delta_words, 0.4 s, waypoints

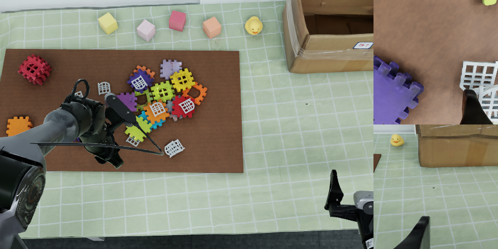R 333 791 180, 6 39 92, 100 -5 -4, 100. L -189 932 275, -2 100 -3, 69 -1 -73, 30. Camera 971, 0 94 34, 100 0 0

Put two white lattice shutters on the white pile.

L right 2 up 9 away 2 tipaway 0 close 12
